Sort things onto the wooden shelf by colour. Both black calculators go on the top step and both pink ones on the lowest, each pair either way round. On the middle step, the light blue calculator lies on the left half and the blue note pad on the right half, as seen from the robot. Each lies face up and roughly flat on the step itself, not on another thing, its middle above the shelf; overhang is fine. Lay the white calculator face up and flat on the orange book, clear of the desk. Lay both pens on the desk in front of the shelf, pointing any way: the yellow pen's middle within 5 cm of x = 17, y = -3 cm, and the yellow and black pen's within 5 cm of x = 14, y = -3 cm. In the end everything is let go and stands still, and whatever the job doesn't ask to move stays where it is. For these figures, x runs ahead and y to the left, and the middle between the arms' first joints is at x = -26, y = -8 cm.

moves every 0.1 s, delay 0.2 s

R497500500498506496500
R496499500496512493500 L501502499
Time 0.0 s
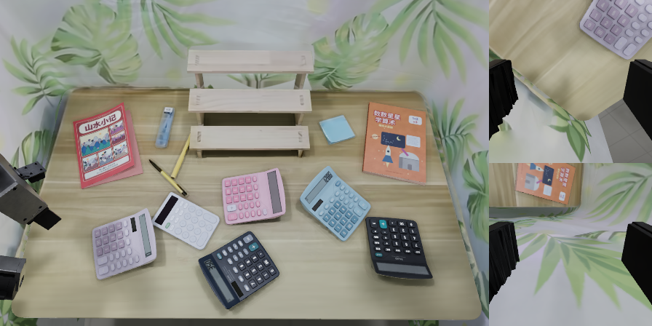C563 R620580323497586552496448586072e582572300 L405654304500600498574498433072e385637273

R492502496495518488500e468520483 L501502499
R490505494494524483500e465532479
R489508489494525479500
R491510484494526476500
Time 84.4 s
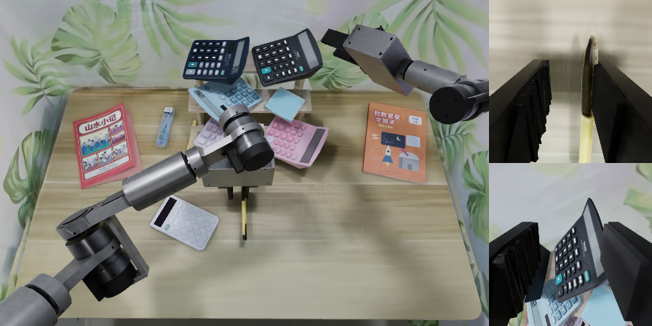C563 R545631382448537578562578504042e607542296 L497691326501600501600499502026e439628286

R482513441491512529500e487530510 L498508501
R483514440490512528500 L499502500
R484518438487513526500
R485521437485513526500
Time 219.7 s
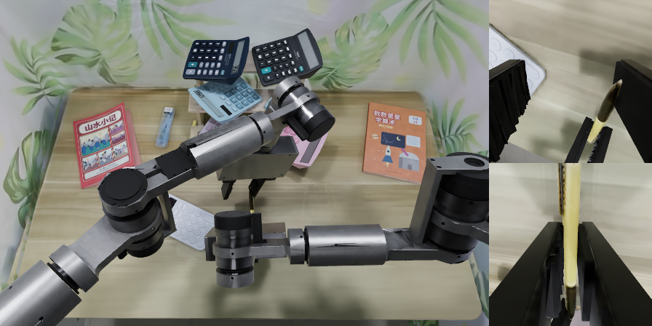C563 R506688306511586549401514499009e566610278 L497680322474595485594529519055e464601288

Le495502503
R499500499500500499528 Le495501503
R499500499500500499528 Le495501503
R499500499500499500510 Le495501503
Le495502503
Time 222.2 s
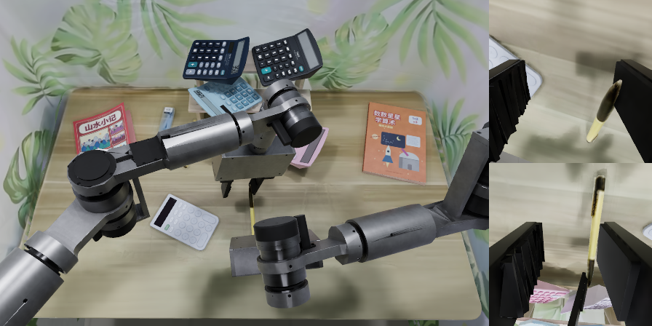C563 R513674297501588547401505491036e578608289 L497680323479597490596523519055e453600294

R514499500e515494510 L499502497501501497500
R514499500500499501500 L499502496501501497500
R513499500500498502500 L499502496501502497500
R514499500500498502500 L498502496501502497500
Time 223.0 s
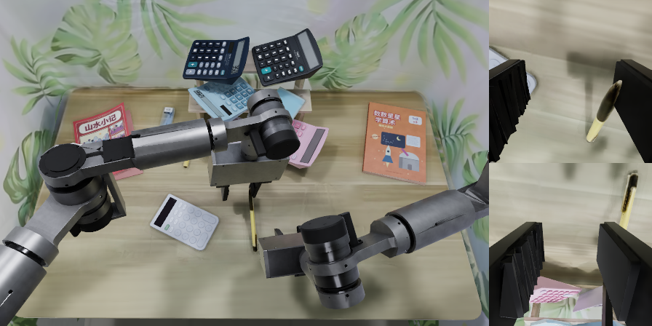C563 R524673297494588547401500487036e590607296 L497681322487599494598514516055e442603298

R510500500 L498501496
R509500500 L498502496500501498500
R508500500 L499502496501501497500
R507500500 L498502496
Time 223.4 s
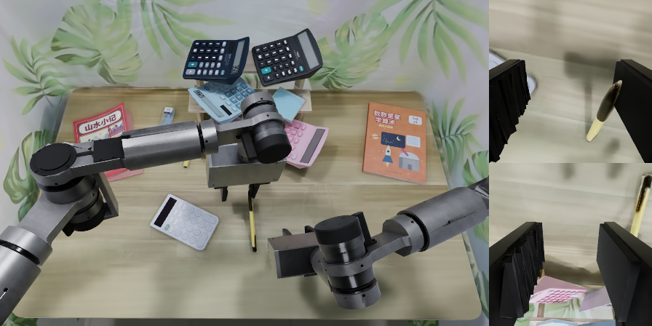C563 R528673297494588547401500487036e593607297 L497681322490599496598511515055e439604298

R507500501e507494504 L498502496500501499500
R506501501e506493504 L499502496
R506500501 L498502495500501499500
R505500500 L498502496
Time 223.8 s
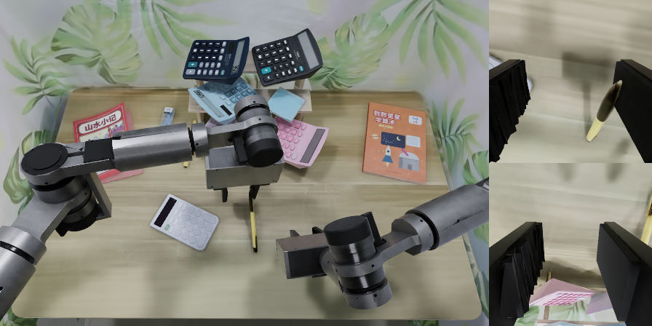C563 R531674296494589546401501487036e596606298 L497681321493600497599507513055e436604299

R504500500 L498502496500500499500
R503500500 L498501496
R503500500 L498502496500501499500
R503500500 L499502496
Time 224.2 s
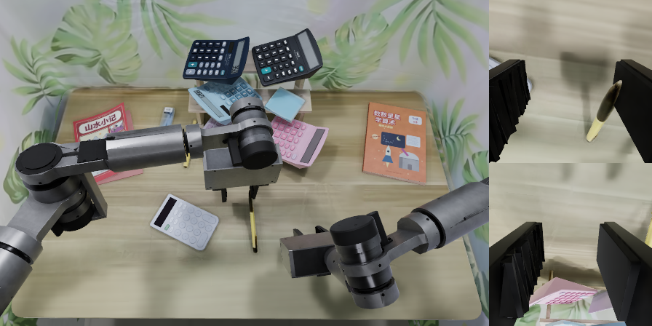C563 R533674297494588546401500487036e597605299 L497681321495600498599505513055e434605299

R503500500 L498502496500500499500
R503500500e503493503 L498502495
R503500500e502492503 L498502495500500499500
R503499500 L499502495
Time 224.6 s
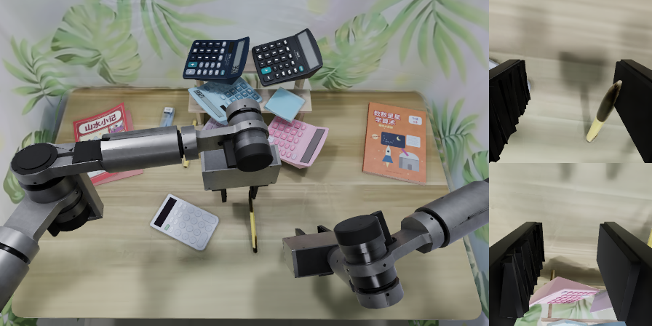C563 R534674296494588546401500487036e598605299 L497681321497600499599503512055e432605299

R502500500 L498503495
R502500500 L498503496500500499500
R502500500 L498502496
R502500500 L498502495
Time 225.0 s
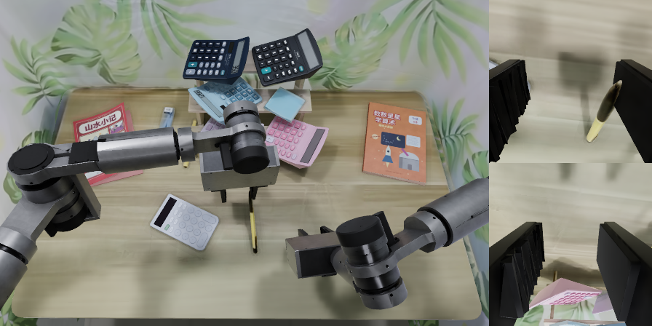C563 R535674296494588546401500487036e599603300 L497681321498600500599502511055e431606299

R503500500 L498503495499500499500
R500500500 L500500500500500500500
R500500500 L500500500500500500500
L500500497
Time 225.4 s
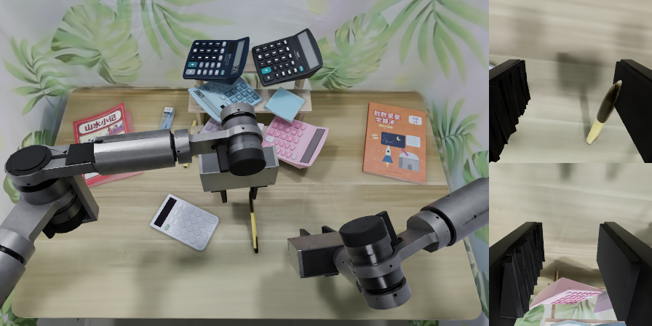C563 R536674297494588546401500487036e599603300 L497682321500600501599500511055e430606299

L498501496
L499501496
L499501496
L499501496
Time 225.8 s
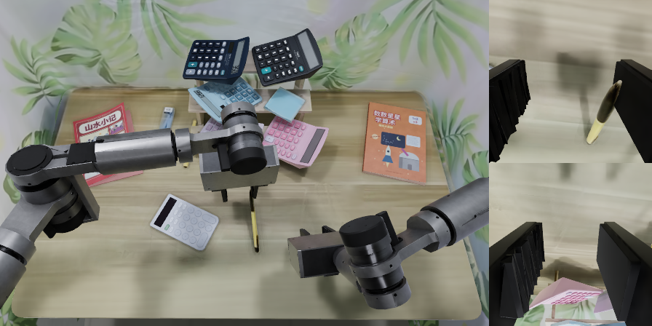C563 R536674297494588546401500487036e599603300 L497682322500600501599500511055e430606299

L499501497
L499501498
L499501498
hold
hold
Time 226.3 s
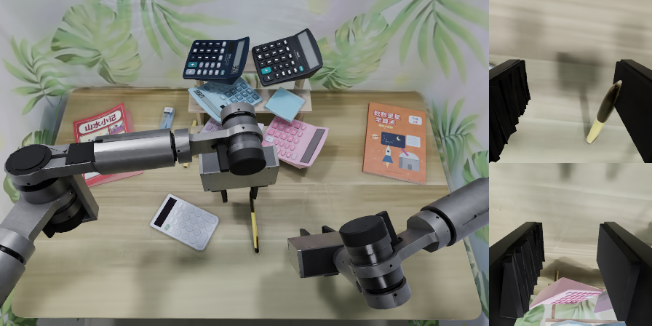C563 R536674297494588546401500487036e599603300 L497681321500600501599500511055e430606299

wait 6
L500502500
L500502500
hold
hold
L500501500
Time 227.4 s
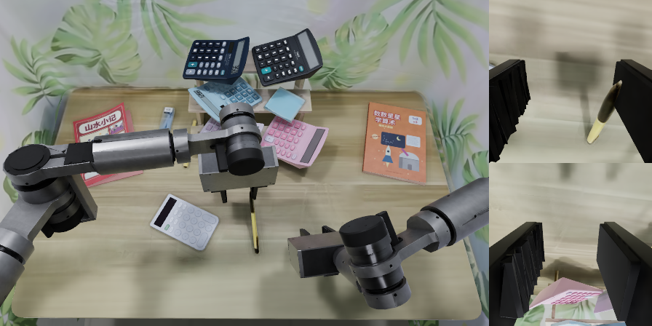C563 R536674297494588546401500487036e599603300 L497682321500600501599500511055e429606299

L500502500
L499501501
L499501502
L500501502
L499501502
L499501502
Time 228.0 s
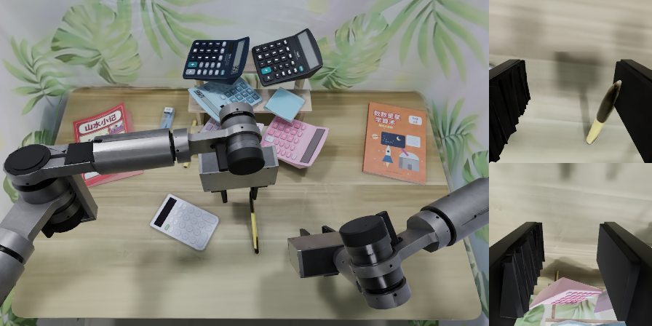C563 R536674297494588546401500487036e599603300 L497682321501600500599499511055e430606299

L499501503
L499501502
L499501502
L500501502
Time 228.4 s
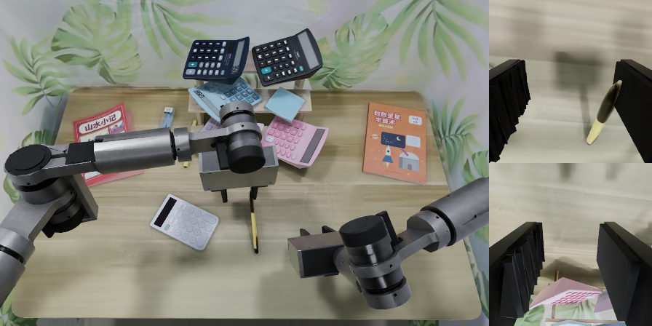C563 R536674297494588546401500487036e599603300 L497682322500600500599500510055e430606299

L500501503
L499501502
L500500502
L500501503
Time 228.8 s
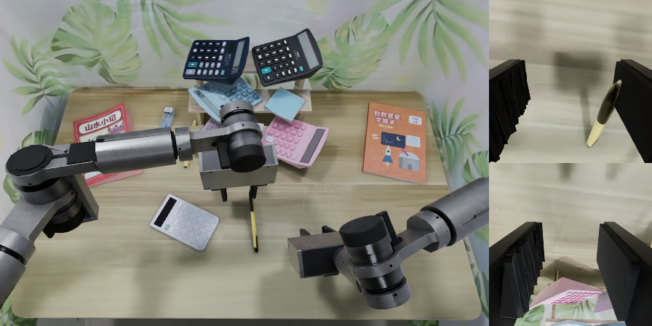C563 R536674297494588546401500487036e599603300 L497683322500600500599500510055e430606299

L499501502
L499501502
L500501503
L499501503
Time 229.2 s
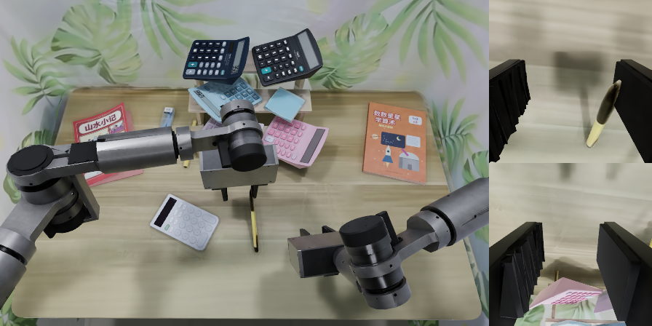C563 R536674297494588546401500487036e599603300 L497683323500600500600500510055e430606299

L499501502
L500501502
L500501502
L499500503
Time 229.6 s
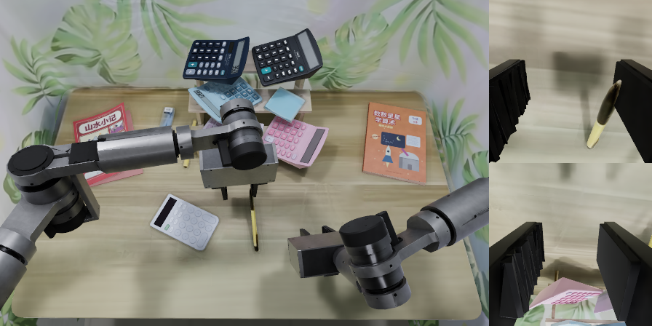C563 R536674297494588546401500487036e599603300 L497683323500600500600500510055e431606299

L499500503
L500501502
L499501502
L499501503
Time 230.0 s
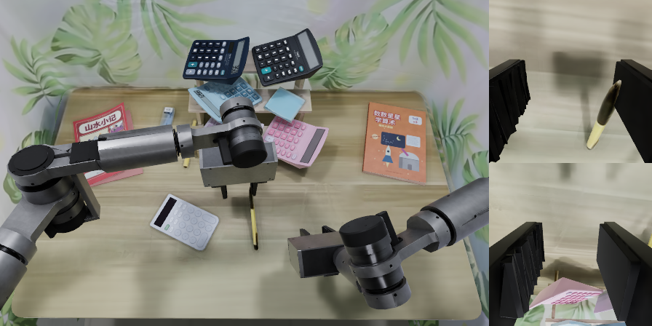C563 R536674297494588546401500487036e599603300 L497683324500600500600500510055e431606299

L500501503
L500501502
L499500503
L499500503
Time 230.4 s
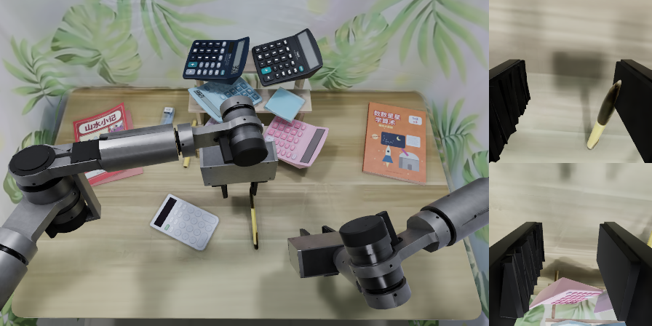C563 R536674297494588546401500487036e599603300 L497683325501600500600500509055e431606299

L499501503
L499501503
L499501502
L499501502
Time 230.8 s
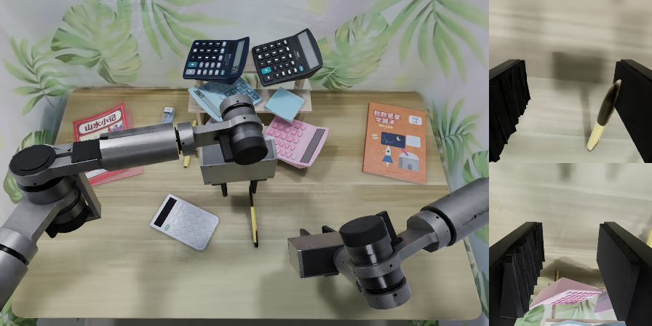C563 R536674297494588546401500487036e599603300 L497684326500600500599500510055e431606299

L500501502
L499501503
L500500502
L500501502
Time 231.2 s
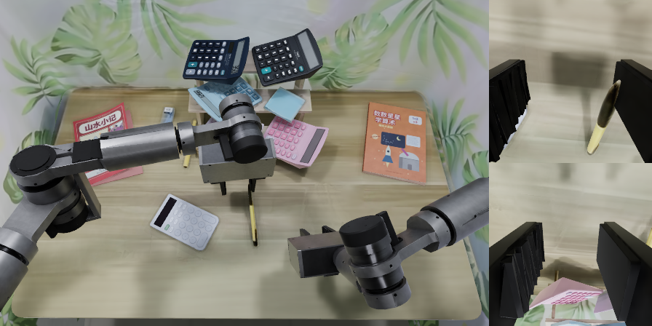C563 R536674297494588546401500487036e599603300 L496684327500600501599500511055e431606299

L500501502
L500501502
L500501502
hold
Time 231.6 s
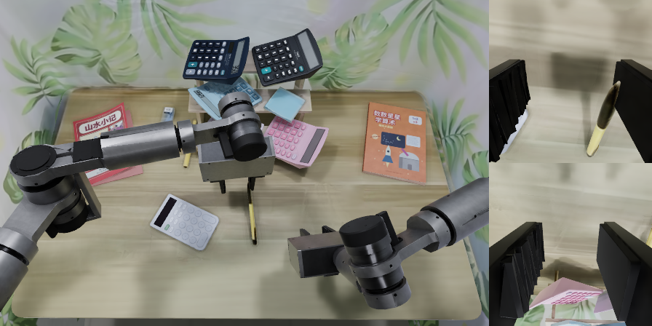C563 R536674297494588546401500487036e599603300 L496685328500600501599500511055e431606299

hold
L500500500
L500501500
hold
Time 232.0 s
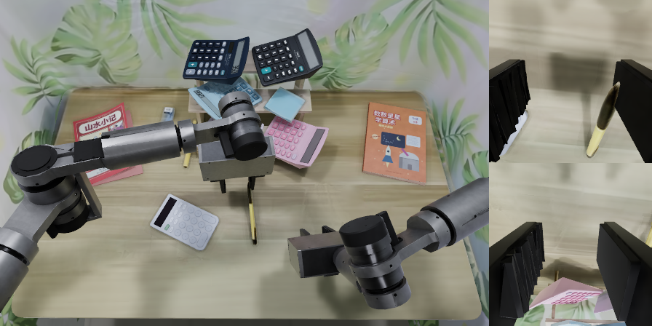C563 R536674297494588546401500487036e599603300 L496685328500600501599500511055e432606299

L500501500
hold
L500502500
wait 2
L499502500
hold
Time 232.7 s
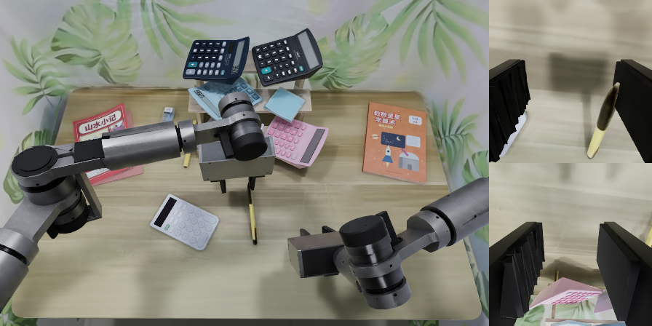C563 R536674297494588546401500487036e599603300 L496685328500600501599500511055e432606299

hold
L500499498
L501496496
L501498494
L501500492
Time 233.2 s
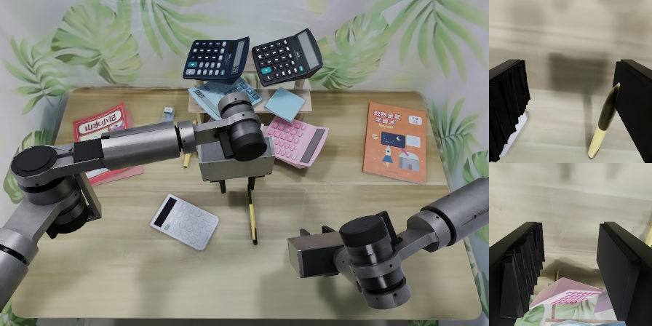C563 R536674297494588546401500487036e599603300 L496685328500600501599500511055e431606299

L501500493
L501500494
L501500494
L501500494
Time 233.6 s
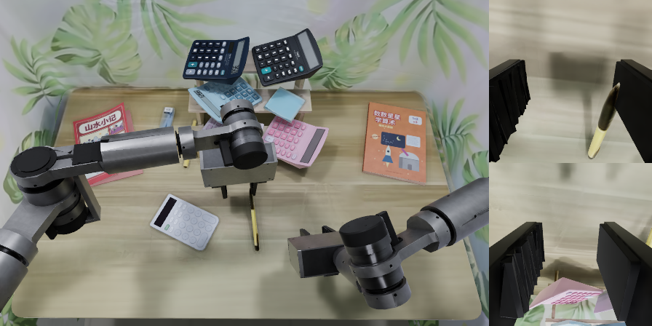C563 R536674297494588546401500487036e599603300 L497685325500600501599500511055e431607299

L501500495
L501501496
L501501497
L501500497
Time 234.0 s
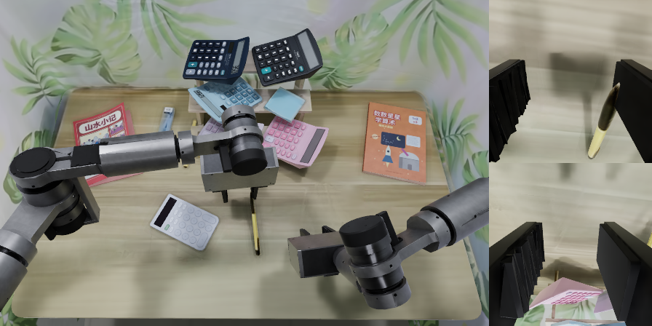C563 R536674297494588546401500487036e599603300 L498685322500600501599500511055e431607299

L500500498
L500501498
L500501497
L500501498
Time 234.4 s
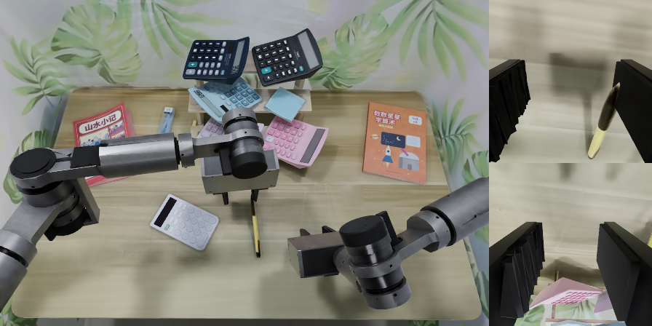C563 R536674297494588546401500487036e599603300 L498685321500600501599500511055e431608299

L501501498
L501501498
L500501498
L500501497
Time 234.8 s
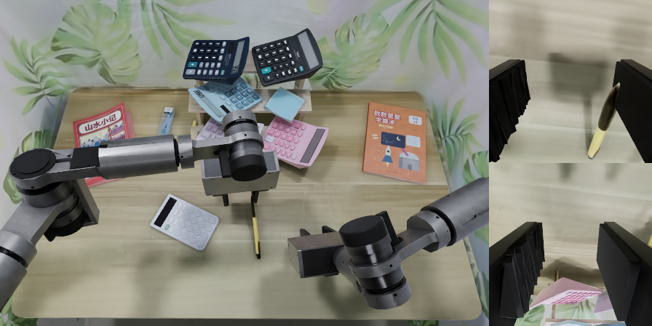C563 R536674297494588546401500487036e599603300 L498685320500600501599500511055e430608299

L500501497
L500501498
L501501498
L501501498
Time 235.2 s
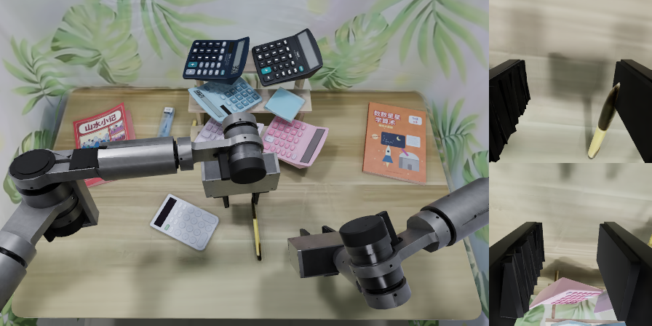C563 R536674297494588546401500487036e599603300 L498685320500600501599500511055e430608299

L500501498
L500501498
hold
hold
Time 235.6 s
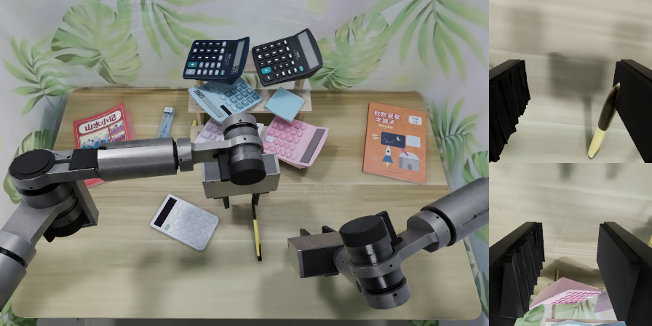C563 R536674297494588546401500487036e599603300 L498685319500600501599500511055e430608299

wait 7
L499502500
L499503500
L500502499
hold
L499502500
L499502502
L499502502
L499501501
L499501502
L500502502
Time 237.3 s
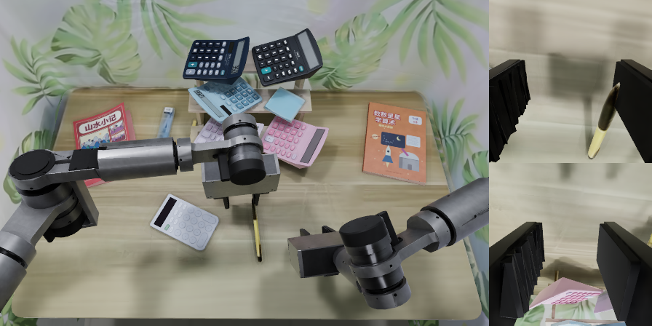C563 R536674297494588546401500487036e599603300 L498685319501600501599499511055e430608298

L500502502
L499501502
L499501503
L499502503
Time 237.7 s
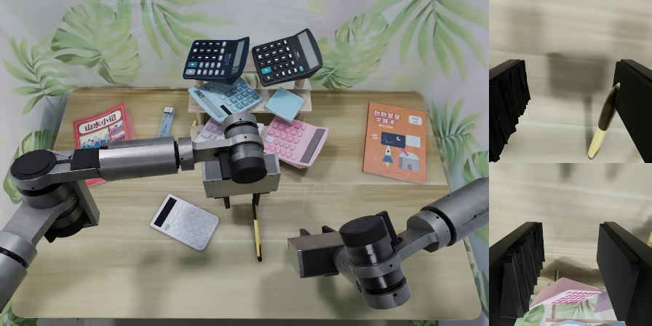C563 R536674297494588546401500487036e599603300 L499686319501600500599499510055e430608298

L499501502
L499501502
L499502503
L499501503
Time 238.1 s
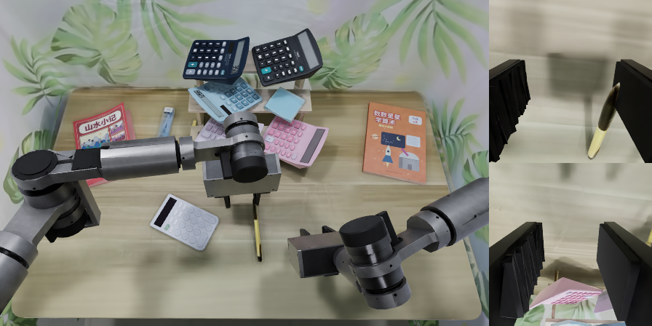C563 R536674297494588546401500487036e599603300 L499686319501600500600499509055e431608298

L498501503
L498502504
L499501504
L499501503
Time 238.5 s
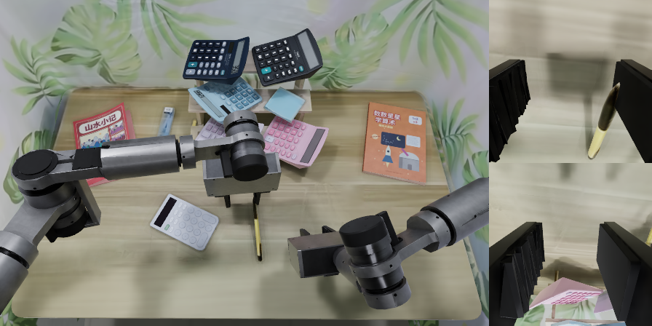C563 R536674297494588546401500487036e599603300 L499686320501600499600499509055e431608298

L499501503
L498501503
L498502504
L499501504
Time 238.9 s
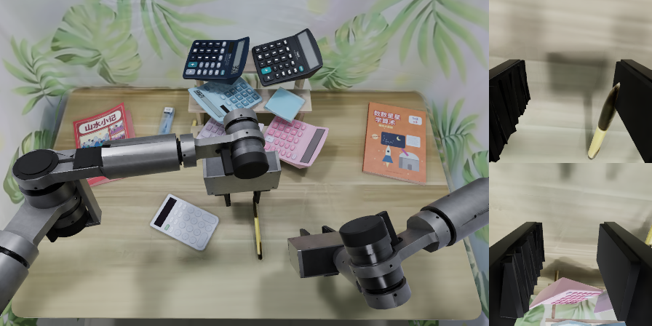C563 R536674297494588546401500487036e599603300 L499686321501600499600499510055e431608298

L499501503
L498502503
L498501504
L498501504
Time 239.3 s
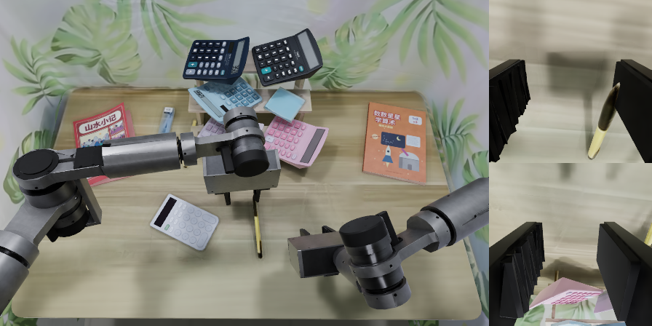C563 R536674297494588546401500487036e599603300 L499686321501600499600499510055e431608298

L499501503
L499501503
L498502504
L498502504
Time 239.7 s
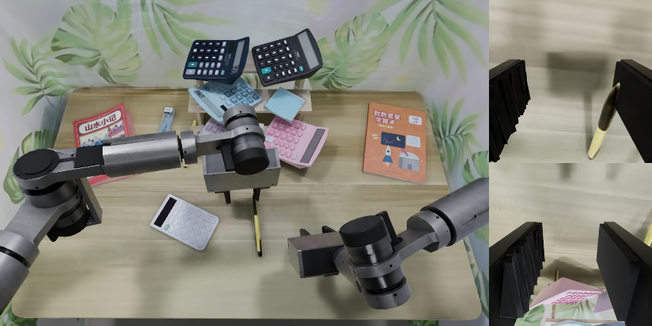C563 R536674297494588546401500487036e599603300 L499686322501600499600499510055e432608298

L499501503
L498501503
L498501504
L498502504
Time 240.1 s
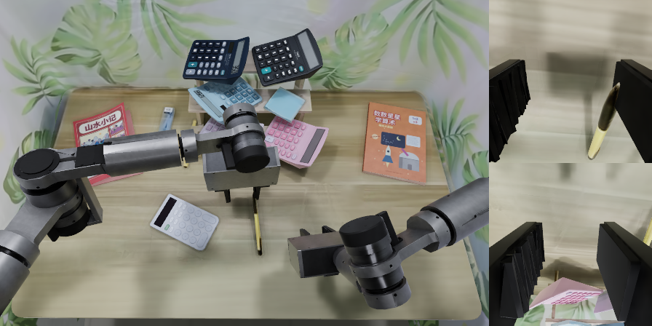C563 R536674297494588546401500487036e599603300 L499686323501600499600499510055e432608298

L498502503
L499501503
L499501503
L498501503
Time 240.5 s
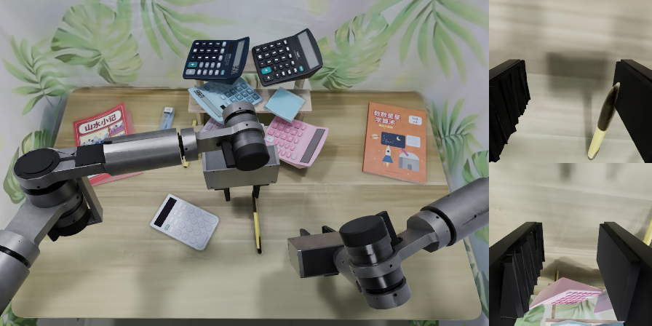C563 R536674297494588546401500487036e599603300 L499686324501600499600499510055e432607298

L498502504
L499502504
L498501503
L498501503
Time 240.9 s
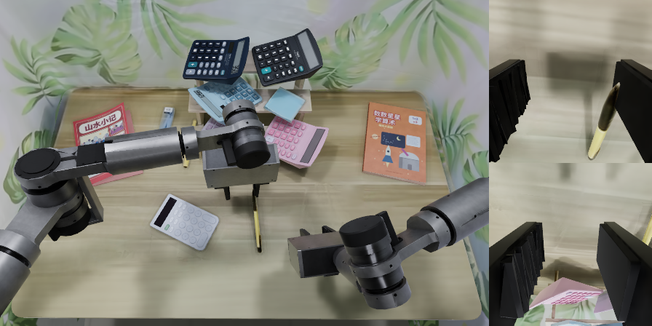C563 R536674297494588546401500487036e599603300 L499686325501600499600499509055e432607298

L498501503
L498501502
L499502502
L499502502
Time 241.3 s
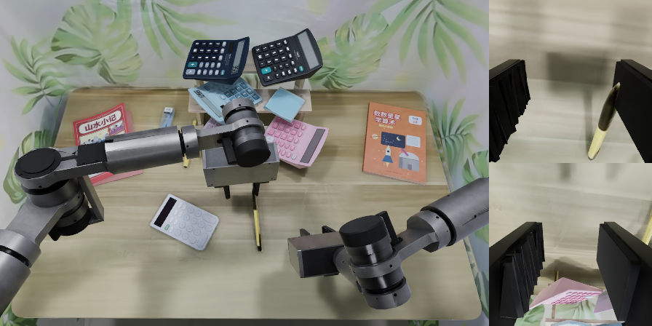C563 R536674297494588546401500487036e599603300 L499686325501600499600499510055e432607298

L500500500
hold
L499500500
L499499500
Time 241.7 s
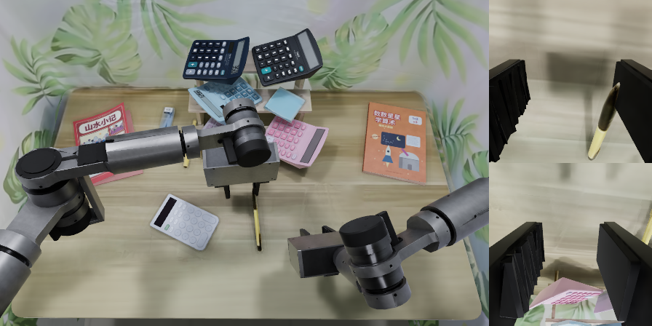C563 R536674297494588546401500487036e599603300 L499686325501600499600499510055e433607298

L499499501
L499499501
L499499500
hold
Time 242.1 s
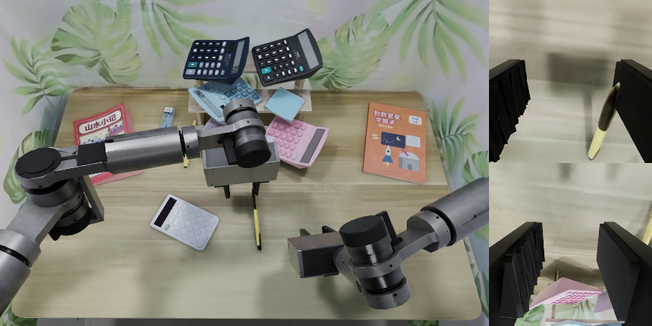C563 R536674297494588546401500487036e599603300 L499686326501600500599499510055e433607299

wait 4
L501501500
L502502500
L502503500
L501503501
